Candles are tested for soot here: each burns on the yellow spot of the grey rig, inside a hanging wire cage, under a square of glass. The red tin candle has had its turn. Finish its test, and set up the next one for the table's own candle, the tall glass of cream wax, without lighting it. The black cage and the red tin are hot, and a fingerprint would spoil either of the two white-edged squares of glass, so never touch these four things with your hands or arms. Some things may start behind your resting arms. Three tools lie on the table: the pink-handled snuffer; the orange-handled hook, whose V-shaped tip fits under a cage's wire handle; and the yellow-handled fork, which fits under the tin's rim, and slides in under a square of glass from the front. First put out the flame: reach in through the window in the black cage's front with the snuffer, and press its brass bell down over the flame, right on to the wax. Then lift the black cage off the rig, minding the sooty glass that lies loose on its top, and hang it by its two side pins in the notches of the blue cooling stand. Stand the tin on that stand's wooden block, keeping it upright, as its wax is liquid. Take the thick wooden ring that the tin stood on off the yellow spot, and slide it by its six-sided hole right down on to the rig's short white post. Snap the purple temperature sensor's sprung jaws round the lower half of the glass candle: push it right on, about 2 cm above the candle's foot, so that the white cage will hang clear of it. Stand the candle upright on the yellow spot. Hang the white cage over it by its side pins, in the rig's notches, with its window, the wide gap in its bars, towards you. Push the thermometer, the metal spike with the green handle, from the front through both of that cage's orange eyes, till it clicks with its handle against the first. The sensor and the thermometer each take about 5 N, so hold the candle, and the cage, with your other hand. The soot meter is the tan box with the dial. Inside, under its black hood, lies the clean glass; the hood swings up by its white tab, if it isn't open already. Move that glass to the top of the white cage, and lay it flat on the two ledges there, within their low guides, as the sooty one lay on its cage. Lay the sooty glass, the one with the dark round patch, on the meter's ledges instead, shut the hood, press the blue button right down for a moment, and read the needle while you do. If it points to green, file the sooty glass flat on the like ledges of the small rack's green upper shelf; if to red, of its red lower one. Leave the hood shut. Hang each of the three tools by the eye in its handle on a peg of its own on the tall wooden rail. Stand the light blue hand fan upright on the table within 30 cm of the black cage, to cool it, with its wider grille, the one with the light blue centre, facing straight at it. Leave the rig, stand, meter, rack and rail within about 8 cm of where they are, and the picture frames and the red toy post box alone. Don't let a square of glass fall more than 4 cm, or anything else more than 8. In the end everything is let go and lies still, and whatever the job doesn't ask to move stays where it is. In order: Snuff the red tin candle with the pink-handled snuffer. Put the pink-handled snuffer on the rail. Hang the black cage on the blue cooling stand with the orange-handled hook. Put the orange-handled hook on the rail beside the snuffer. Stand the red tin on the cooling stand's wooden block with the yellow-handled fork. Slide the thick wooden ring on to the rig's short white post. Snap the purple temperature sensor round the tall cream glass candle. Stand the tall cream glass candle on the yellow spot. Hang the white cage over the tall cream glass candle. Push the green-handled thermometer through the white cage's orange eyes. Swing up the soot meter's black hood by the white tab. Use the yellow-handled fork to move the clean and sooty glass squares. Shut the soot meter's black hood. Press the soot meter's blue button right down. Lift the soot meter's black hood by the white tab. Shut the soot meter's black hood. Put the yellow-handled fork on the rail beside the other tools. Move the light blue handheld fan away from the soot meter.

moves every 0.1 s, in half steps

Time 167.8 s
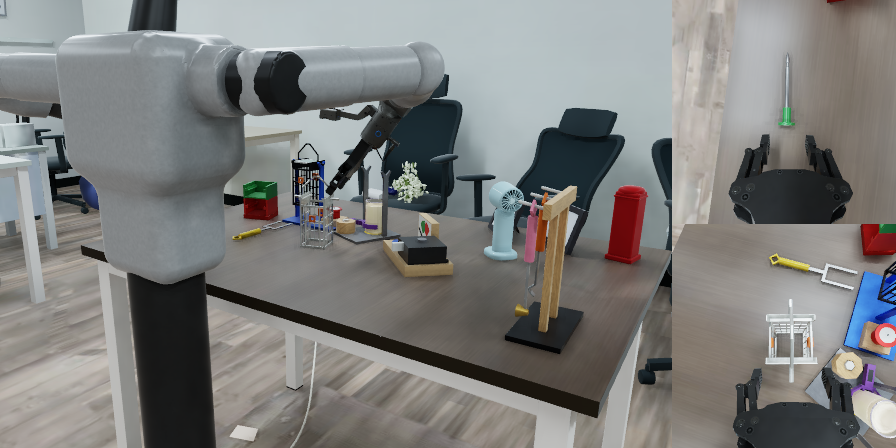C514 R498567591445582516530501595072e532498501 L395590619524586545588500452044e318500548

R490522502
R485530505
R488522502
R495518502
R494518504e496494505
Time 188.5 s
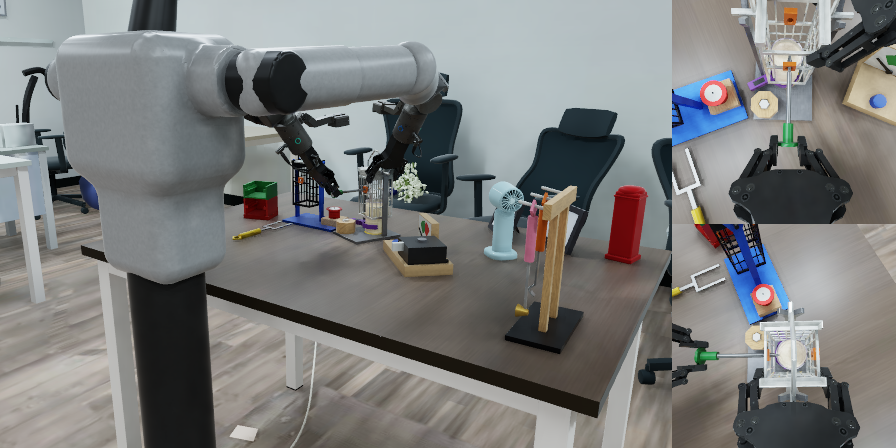C514 R529565612470582548586501551067e530498503 L501572600550581530551500414024e389506590

L529500519
L529500519
L528500516
L517500511
L513500510
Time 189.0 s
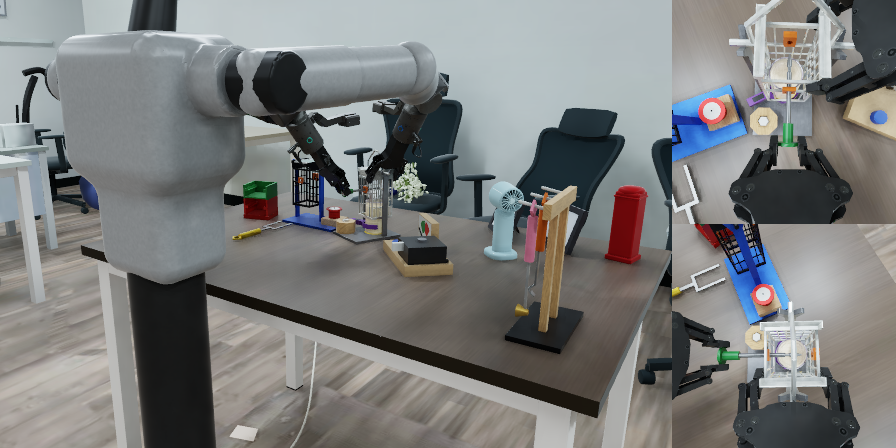C514 R529565612470582548586501551067e530498503 L507573604550581530551500414024e395506590

L513500510
L514500508
L512500507
L512500507
L508500506
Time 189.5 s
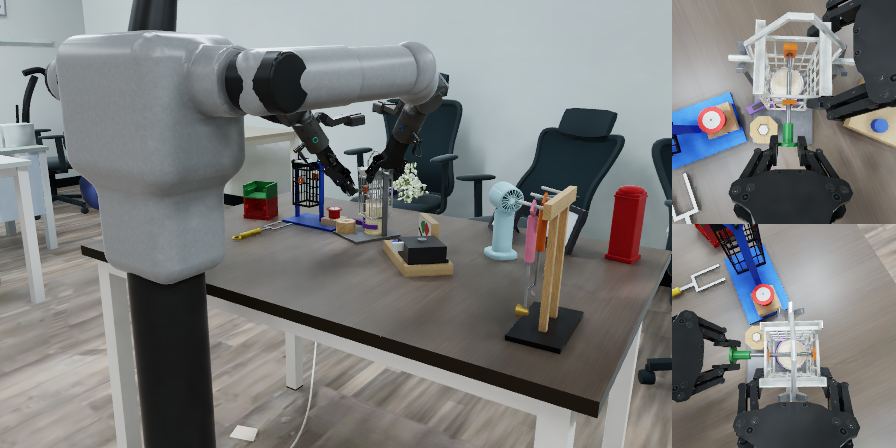C514 R529565612470582548586501551067e530498503 L511573606550581530551500414024e398506589

L507500503
L507500503
L506500502
L503498503
hold
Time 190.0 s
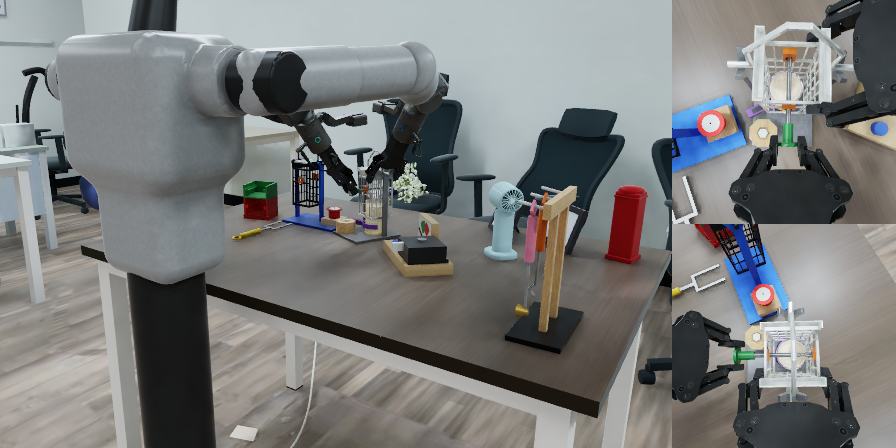C514 R529565612470582548586501551067e530498503 L512573606550581530551500414024e399506589

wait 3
L502500501
L504500502
L507500505
L508500506
L510498506
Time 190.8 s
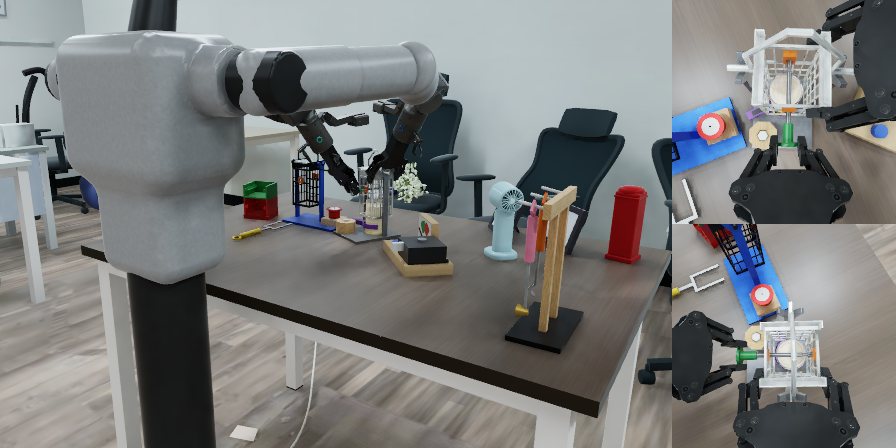C514 R529564612470582549586501551067e530498503 L513573607550581530551500414024e401506589

L512498507
L511500509
L510500508
L507500505
L505502504
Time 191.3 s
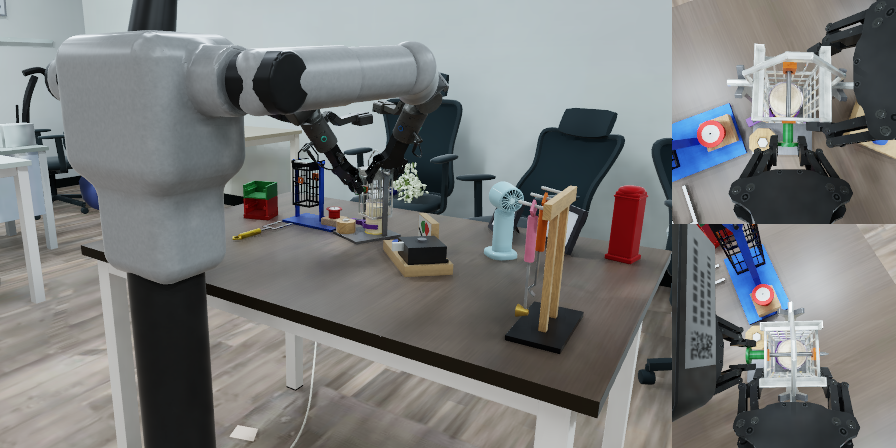C514 R529564612470582549586501551067e530498503 L515572609550581530551500414024e403506588

hold
hold
L500500500
L498500499
hold
L498502499
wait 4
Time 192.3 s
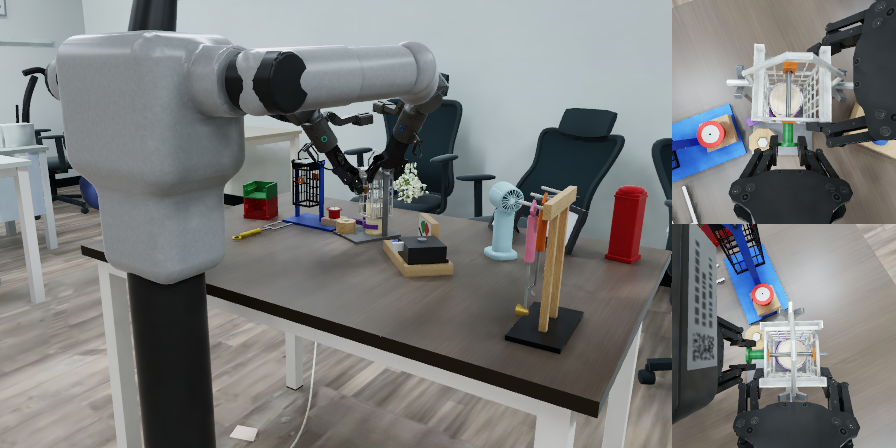C514 R529564612470582549586501551067e530498503 L515572609550581530551500414024e403506588

L498500499500498500520
L500500500500498500520
L500502500500500500516
hold
hold
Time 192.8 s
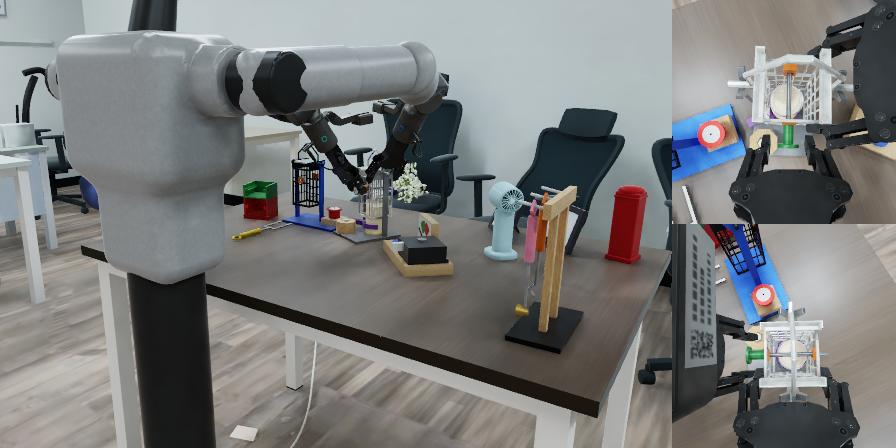C514 R529564612470582549586502551067e530498503 L515572609550581531552500415042e403506588

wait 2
L498500499
L496500498
L492488494
L484478491
L482466490
L479462489
L484468491
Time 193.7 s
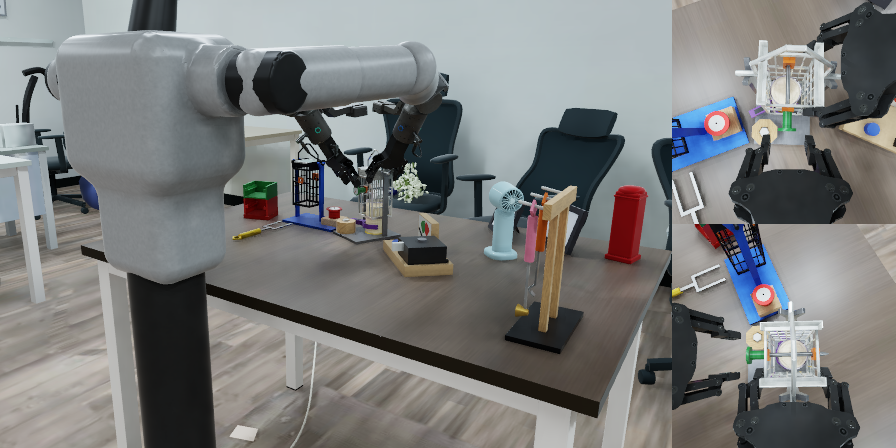C514 R529564612470582549586502551067e530498503 L511566606550581530552500415042e399504589

L490478494
L494490498
L498496499
hold
hold
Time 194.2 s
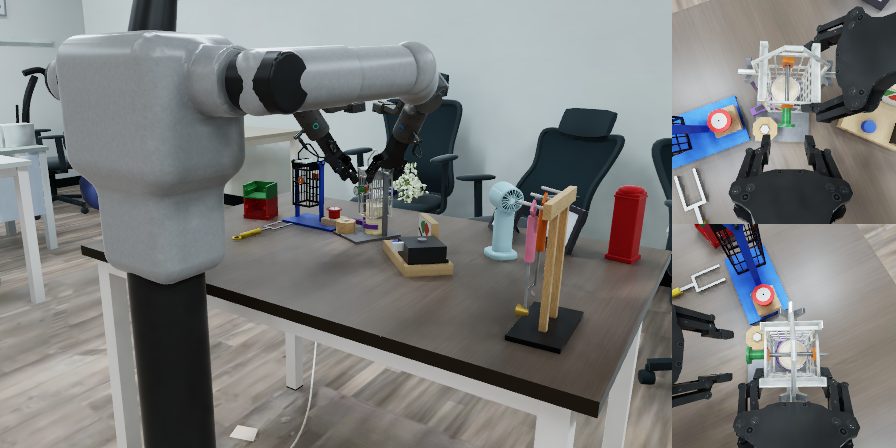C514 R529564612470582549586501551067e530498503 L511565606550581530552500415042e397503590

R500500500500500500514 L491502501500498500491
R500500500500500500507 L482504501502498501491
R500500500500500500506 L462514503503494499494
L444524505501490498500
R503498497 L431534504500488500500
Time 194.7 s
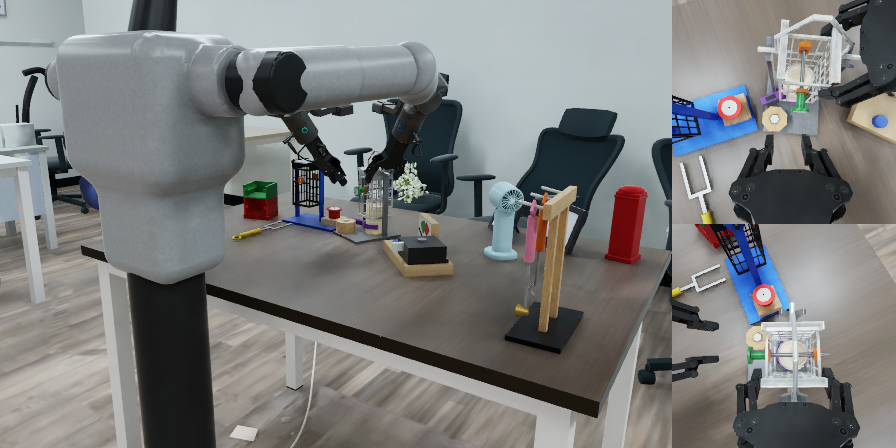C514 R528565612470582548586501551072e530498503 L502567607549580534557500418034e390504590

R504498495 L431532504500488500500
R507496494 L435530501502490501500
R508492490 L434530503503490499500
R513488486 L430532501501490498500
R513488484 L428534502500488500500
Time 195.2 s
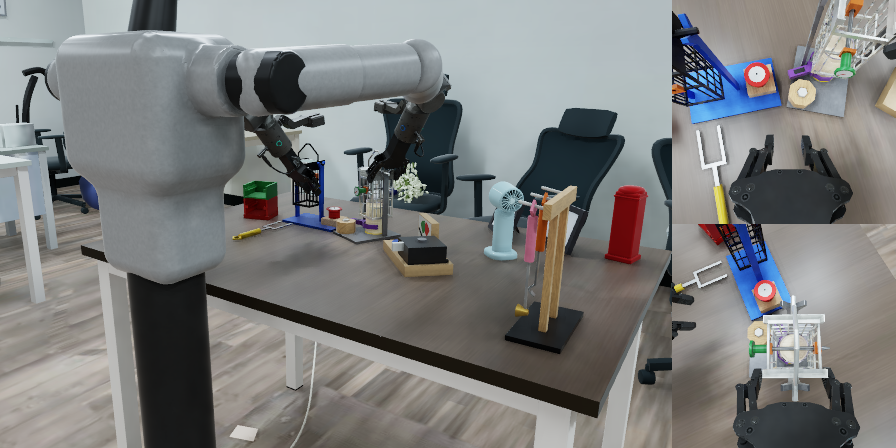C514 R530564609469582548586502552072e532497500 L485574608547578541565501424034e376508590

R508490490 L454522500499492502500
R513486486504502502500 L454522500500494500500
R518482477506502500500 L443526502503490499500
R523478475507502499500 L428536502500488500500
R510482487 L455524498500494500500
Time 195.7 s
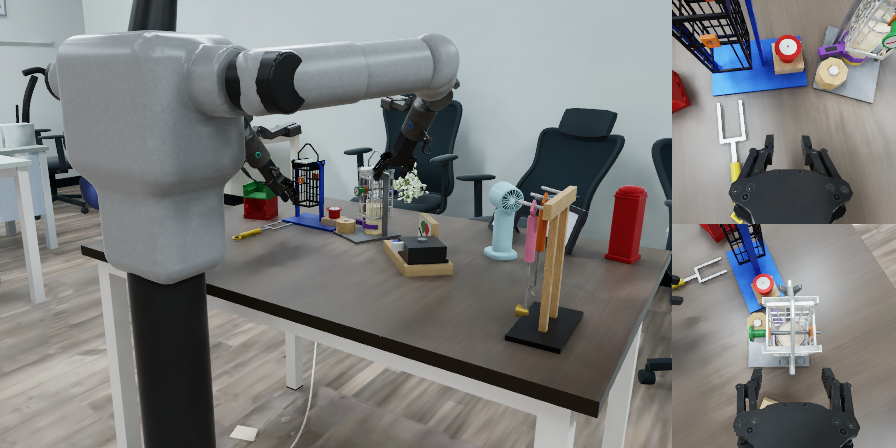C514 R533561604470581551586500551072e538495493 L472579609544577545571501429034e365510588

R511478485508502501460 L454522500500492500500
R517472479514502502460 L442524499500490500500
R523470475517502501460 L428534502500488500500
R511480485511502500460 L454522500500492500500
R510478482514504502472 L453524498499492502500
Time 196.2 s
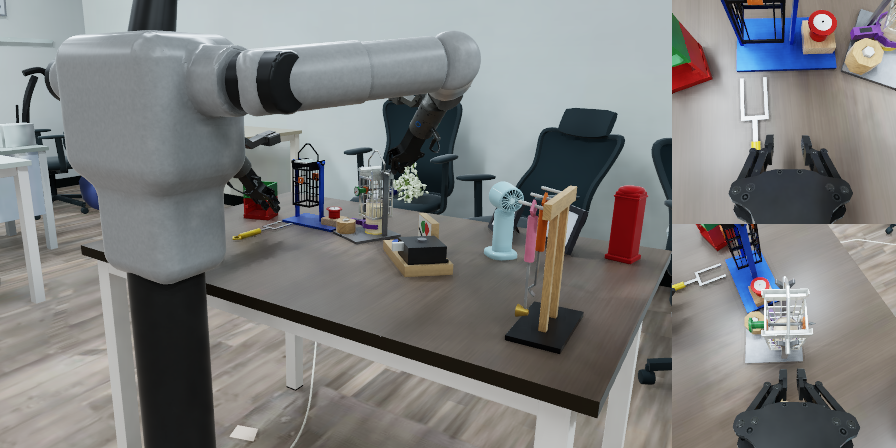C514 R537556599471575560587495549006e543495481 L459584610541576550576501435034e355510584

R515470474522506500489 L441526501501490498500
R518476473519508501500 L441530501500490500500
R502486468514512502500 L451524499499492502500
R501492461514518504500 L454520500500494500500
R492508453507526505500e512530425 L468516499
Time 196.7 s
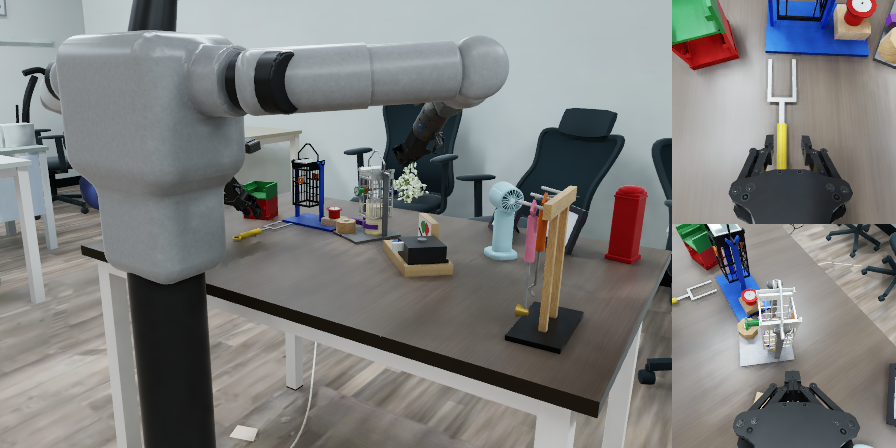C514 R541552591480565573593489535000e548498464 L447589611538576553581501441034e347510580

R482522451500532504500e508534434 L482512497
R469528450497532507500 L494504498
R471532451492532508500 L496504498
R471534451493534506500
R471534451493534506500
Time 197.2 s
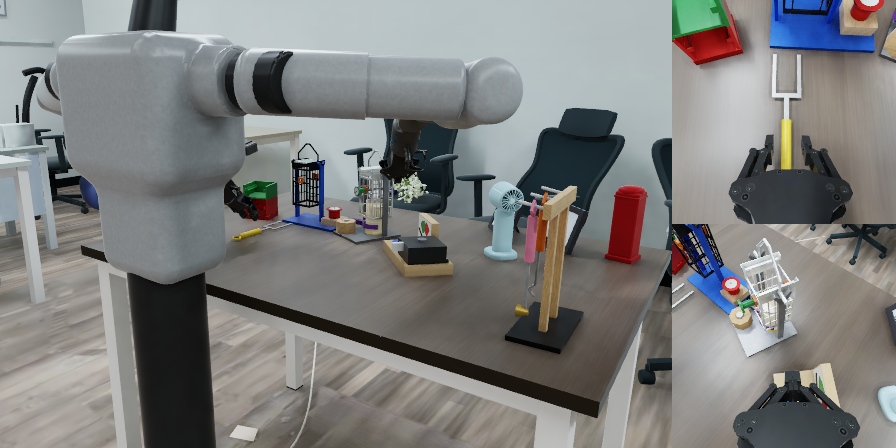C514 R535561578501568574600495503000e549505452 L446590611538576553581501441034e346510579

R472536449492534508500
R473532452493534506500
R473534452493534506500
R473534452493534506500
R473534450493534506500e496532505
